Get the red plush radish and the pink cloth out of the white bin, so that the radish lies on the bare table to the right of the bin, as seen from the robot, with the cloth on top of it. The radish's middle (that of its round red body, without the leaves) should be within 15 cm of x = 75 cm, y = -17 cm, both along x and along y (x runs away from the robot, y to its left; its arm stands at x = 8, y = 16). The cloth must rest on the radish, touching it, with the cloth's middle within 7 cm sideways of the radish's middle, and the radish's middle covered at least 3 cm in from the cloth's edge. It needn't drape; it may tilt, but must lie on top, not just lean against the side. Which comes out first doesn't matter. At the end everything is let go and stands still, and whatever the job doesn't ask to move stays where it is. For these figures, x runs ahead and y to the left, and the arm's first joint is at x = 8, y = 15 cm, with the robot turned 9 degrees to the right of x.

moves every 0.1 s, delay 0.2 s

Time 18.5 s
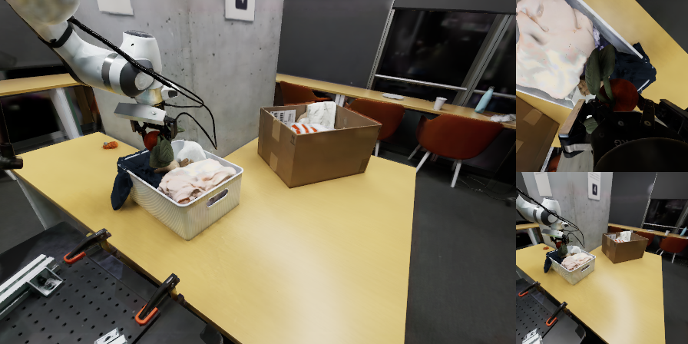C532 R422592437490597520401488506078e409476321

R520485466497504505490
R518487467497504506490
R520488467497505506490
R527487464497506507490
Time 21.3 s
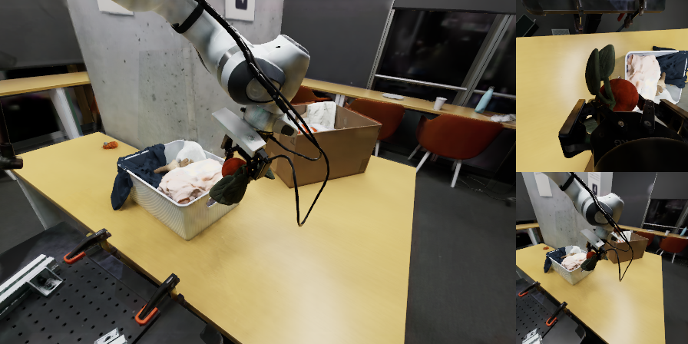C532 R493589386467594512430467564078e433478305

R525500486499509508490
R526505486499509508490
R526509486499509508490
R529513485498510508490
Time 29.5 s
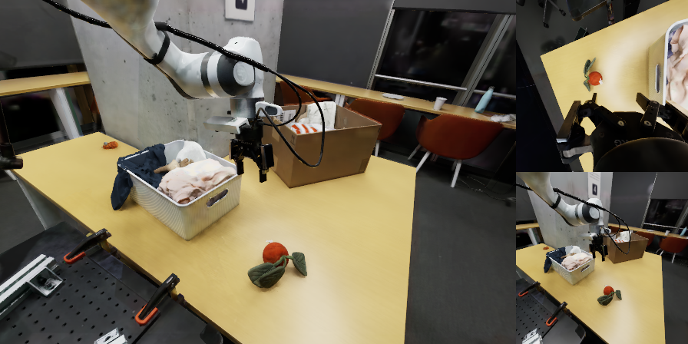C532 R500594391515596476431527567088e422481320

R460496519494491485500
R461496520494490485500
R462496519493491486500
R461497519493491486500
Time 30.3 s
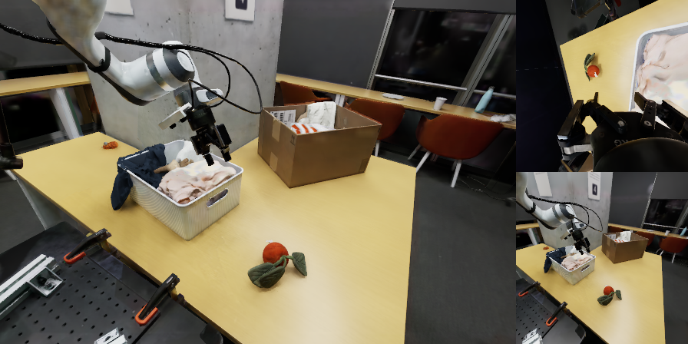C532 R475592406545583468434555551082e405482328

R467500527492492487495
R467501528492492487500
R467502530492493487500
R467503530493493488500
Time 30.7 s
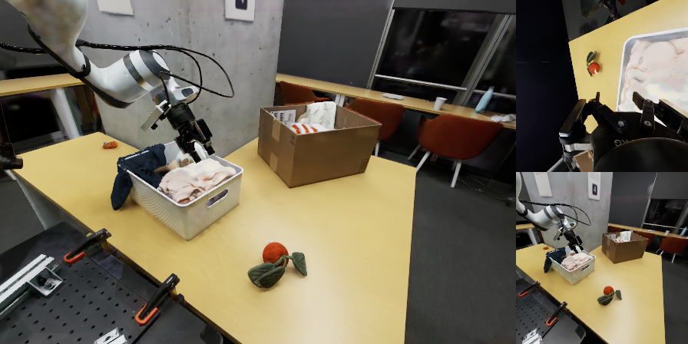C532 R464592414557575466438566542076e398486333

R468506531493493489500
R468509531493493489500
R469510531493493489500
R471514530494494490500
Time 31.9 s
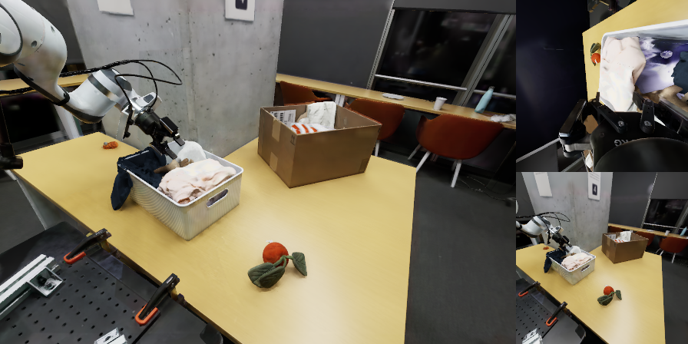C532 R439599433576556466451583528076e383510347

R494507507497498499500
R494508507497498499500
R494509507497497500500
R495508505497497500500
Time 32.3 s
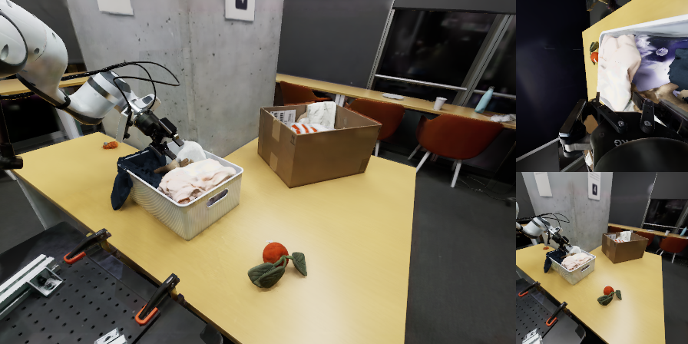C532 R438600435576555466453584528076e382514348

R497506503497497501500
R499503501497498501500
R500502501497498501500
R500502500497498501500
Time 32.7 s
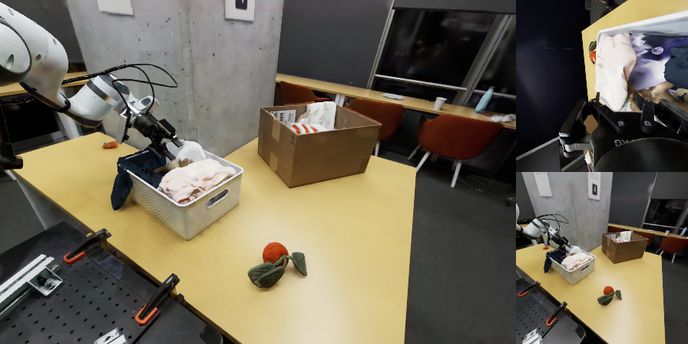C532 R437602436577554466453584528076e382517349

R500503500497498501500
R500503499497498501500
R500502500497498501500
hold
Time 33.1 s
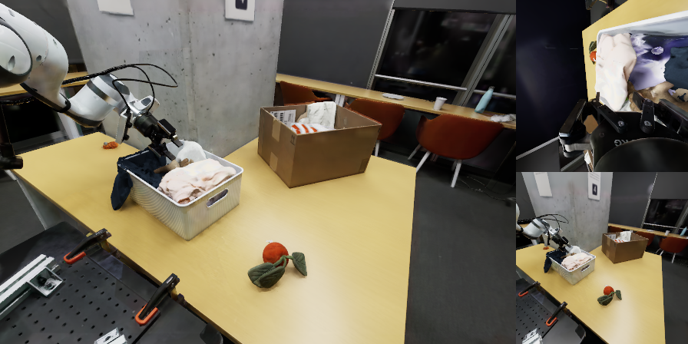C532 R437602436577554466453584526076e381517349

hold
hold
hold
hold
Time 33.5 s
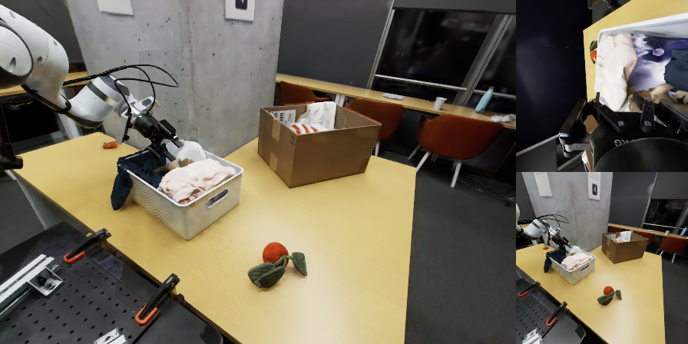C532 R437602436577554466452584524076e381518349

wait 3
R501507496
R501513493501499500500
R502522489501498500500
R504530486501497500500
R508533483502497500500
R510531483503498500500
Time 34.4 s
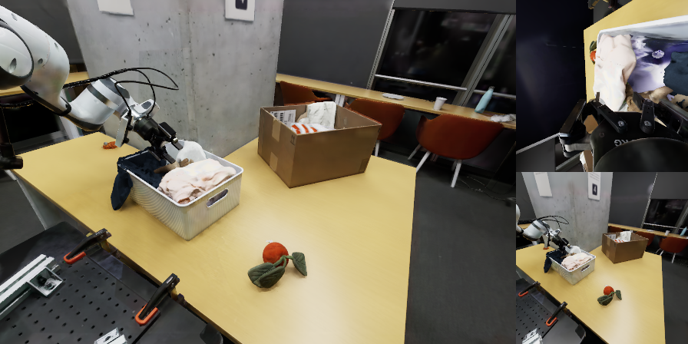C532 R437606434578553466452585522076e382518349

R509523485503499501500
R510517488503499501500
R510512490504500501500
R510509491504500501500
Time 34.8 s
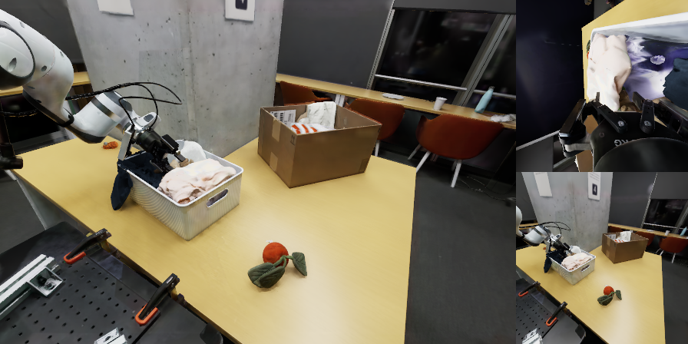C532 R440615430579552467451585520076e382518349

R509507492504500501500
R508505492504500500500
R508504493504500500500
R508504493504500500500
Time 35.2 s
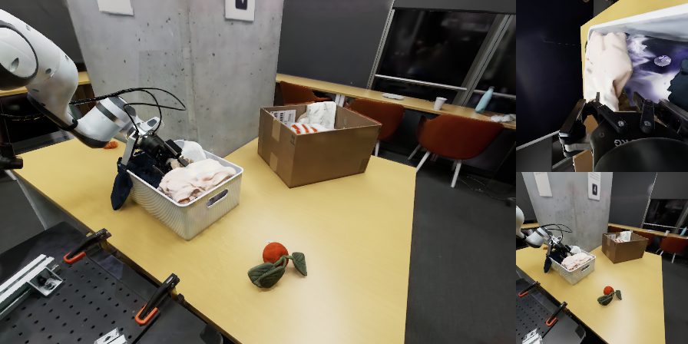C532 R443618429578553467451585520076e384518349

R507503493503500501500
R507502494503500501500
R506501494503500500500
R504500495504500500500
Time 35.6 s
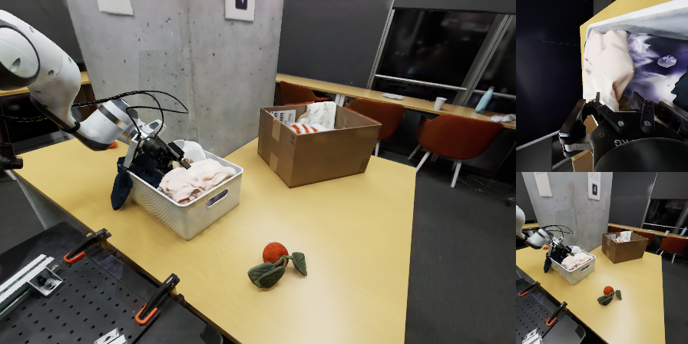C532 R445619428578553467451585520076e384518349

R503500496504500500500
R502499496504500500460
R502499496503500500460
R502498496503500500460
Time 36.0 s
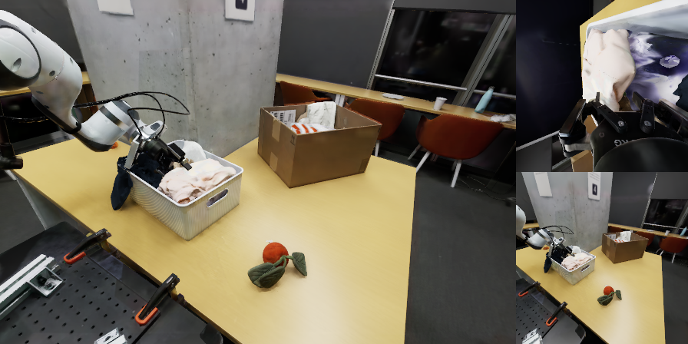C532 R445620428578553468451585520074e385518349

R502498496503500500460
R501499495503500500460
R500499494502500500460
R499502493500501500468
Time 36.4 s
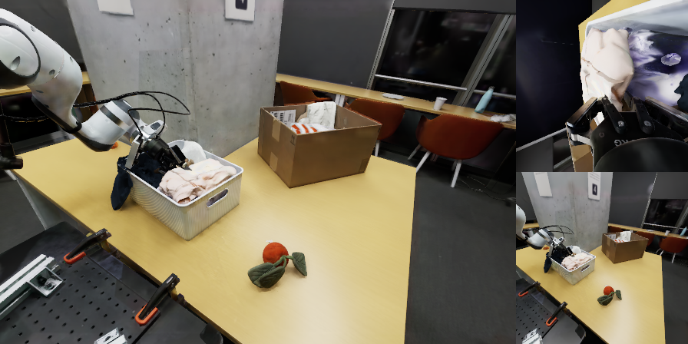C532 R446619429579554469451584522032e385517349

R498506492500501501476
R496510495500501501482
R496510496499501501482
R496510497499501501482
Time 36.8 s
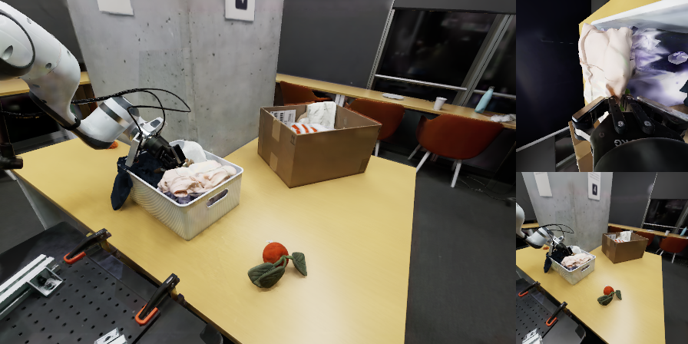C532 R447617428579554470451584523019e385514348

R496510497
R496510497
R496510497
R496509497
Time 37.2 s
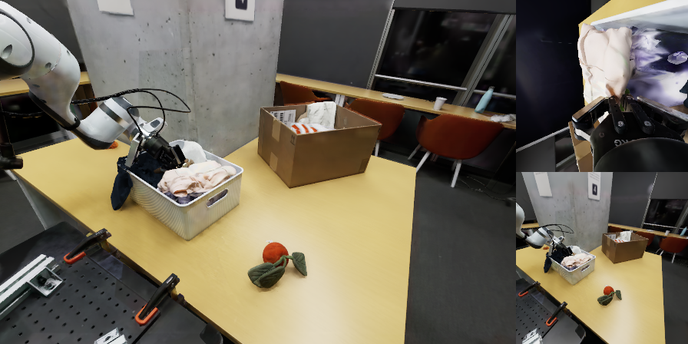C532 R447617428579554470451584523019e385514348

R496509497
R496509498
R496509498
R496509498
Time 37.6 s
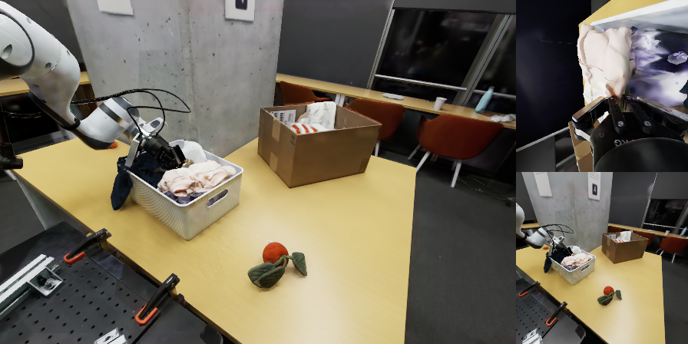C532 R447617428579554470451584523019e385514348

R496509498
R496509498
R496509498
R496509498
R496509498
R496509498
R496509498
R496509498
R496509498
R496509498
R496509498
R496503498
R496498498
R496486498
R496475498
R495460499
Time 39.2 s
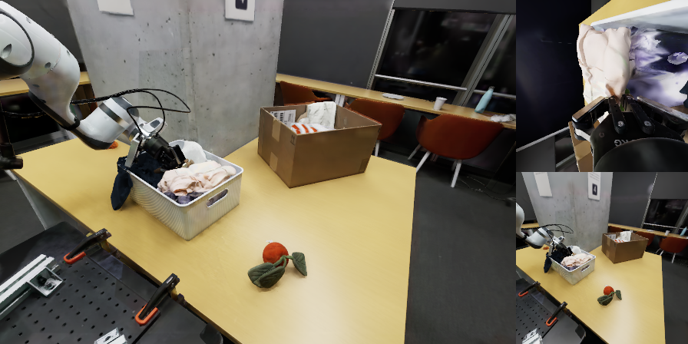C532 R447617427579554470451584523019e385512348

R495447498
R496433497
R497423495497501500490
R499418491496499501490
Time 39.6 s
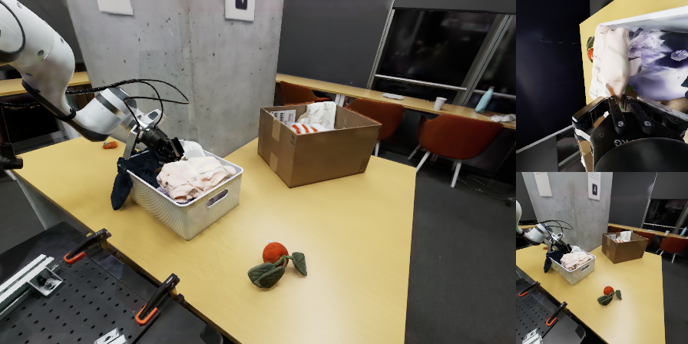C532 R446606429579555471451583525018e385506346

R501417489496498501490
R511424477496496501490
R521430467496494500490
R528445459496493500490
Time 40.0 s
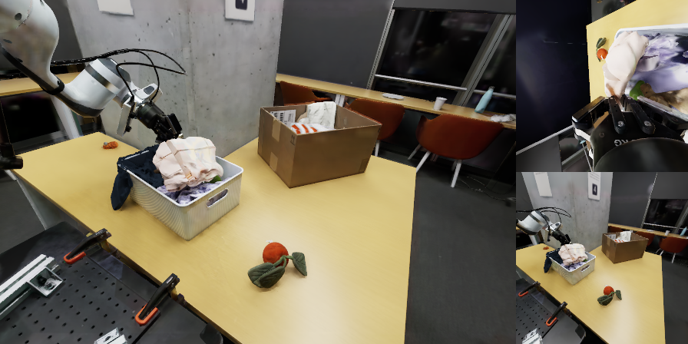C532 R446585428578556472450583526018e385493339

R531460458497492501490
R531471459498492502490
R531479461498491502490
R532482462498491502490
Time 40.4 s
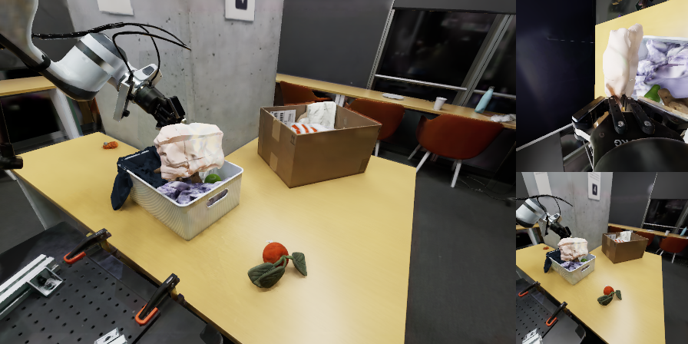C532 R454572416579555475449583523018e387479328

R532483463499491501490
R533484464499492501490
R533484465500492501490
R533485466500492501490
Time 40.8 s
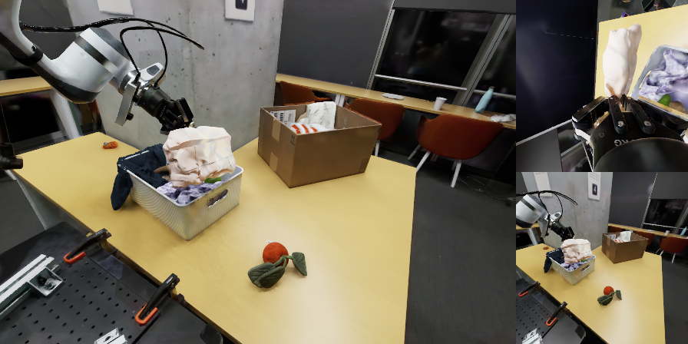C532 R464571404580557479446582519018e391470318

R533485467500493501490
R532485470500494500490
R529484475500494500490
R526484482501495499490
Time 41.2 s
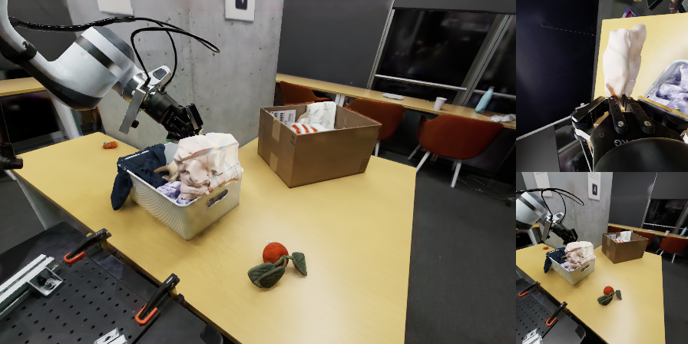C532 R473571393579558484444581516018e394464309

R522483487501496499490
R520483492500496498490
R519482496500497497490
R518482499500497497490
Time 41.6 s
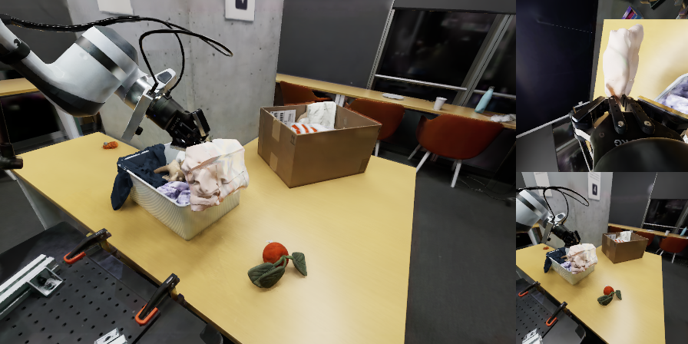C532 R477571385579560487442580515018e396461302

R518482500500498497490
R518482501501498497490
R519482501501498497490
R519482501501498497490
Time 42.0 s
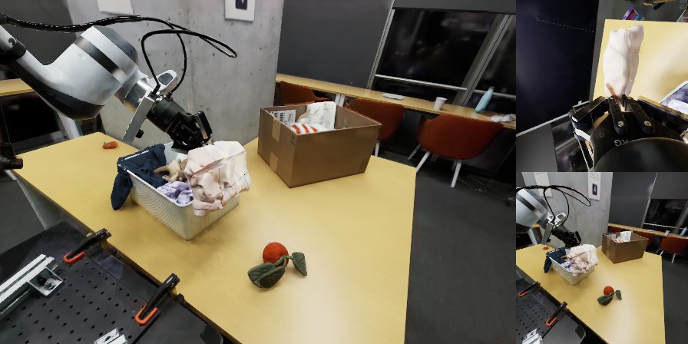C532 R479571382579560487441580514018e397460300

R518482503501499497490
R516482505500499497490
R514482508500499497490
R514482509500499497490
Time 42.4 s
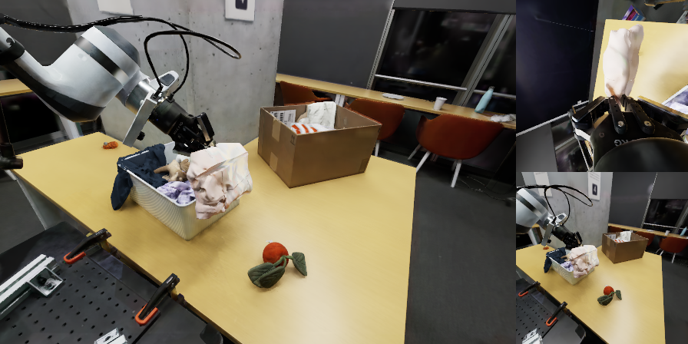C532 R480571380579560488441580514018e397460298

R514482509500499497490
R514482509500499497490
R513483509500499497490
R510487507
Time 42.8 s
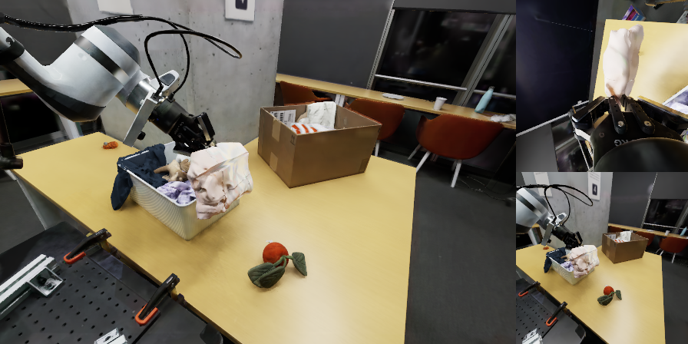C532 R481570381579560489442580514018e397460298

R506493504
R502497502
hold
hold
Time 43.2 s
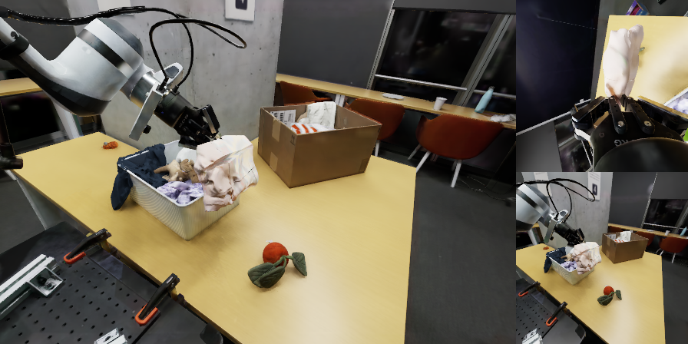C532 R484566383580559490443581514018e398460298

hold
hold
hold
R499502501
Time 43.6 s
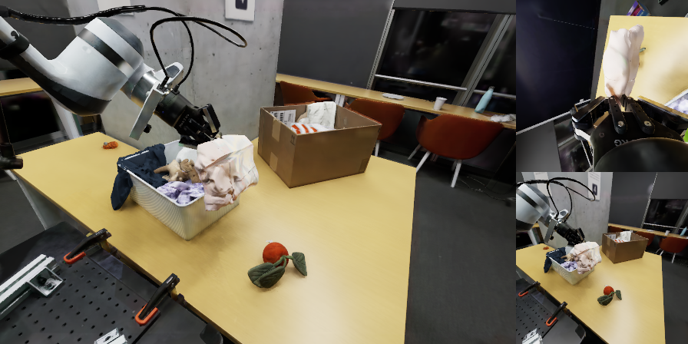C532 R484566382580559489443581514018e398460298

R499502501
R499502501
hold
hold
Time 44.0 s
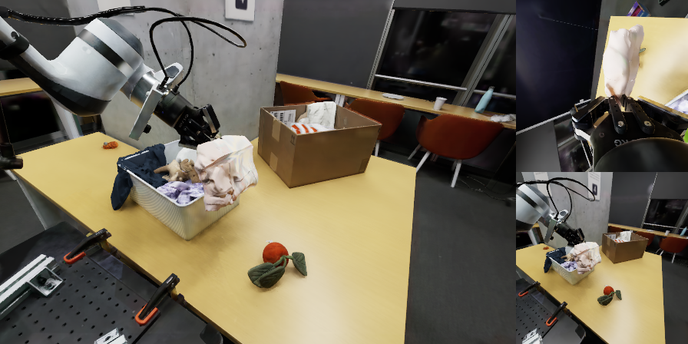C532 R484567382580558489443581513018e398460298

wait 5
R500500500501500502490
R501500499501500503490
R501501499502500507490
R502502498503500511490
R503502497504500516490
R505500497505499519490
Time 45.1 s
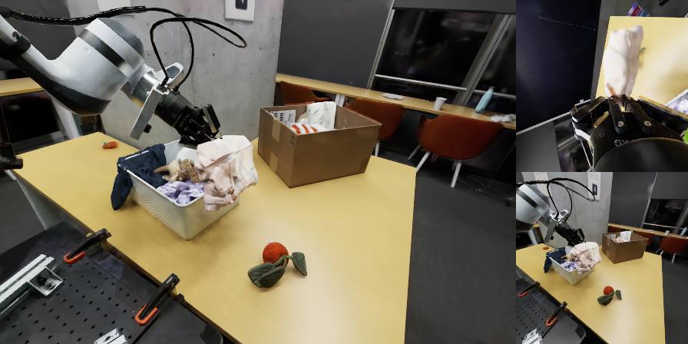C532 R484567383579560489441580514018e398460298

R505498496506498521490
R505497496507498523490
R504496496508498524490
R503496497508498525490
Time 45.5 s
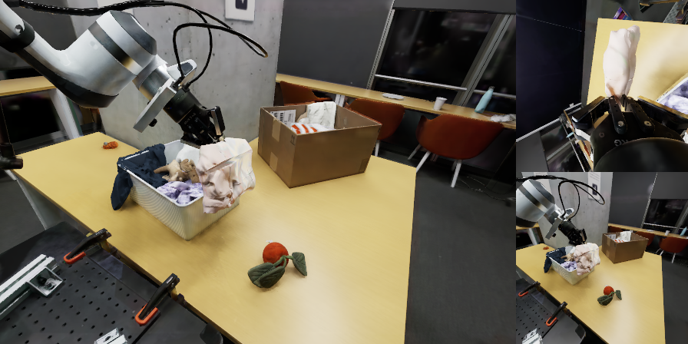C532 R485568382566574490428567518018e400459296

R503496499509497526490
R503496500509497526490
R505495500509497525490
R506494500510498524490
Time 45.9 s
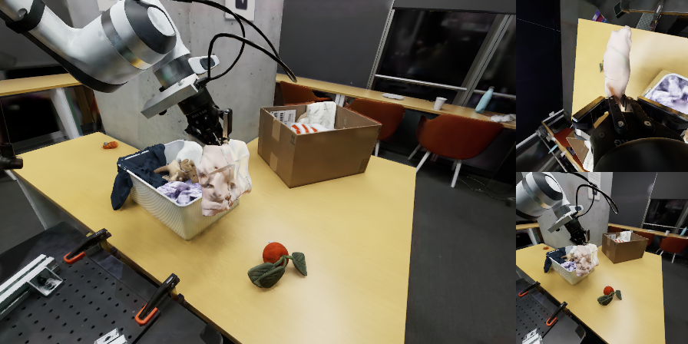C532 R485569381543590494413544521018e402459293

R508495500509498524490
R508496499508499523490
R509497500507499522490
R510498501507499522490
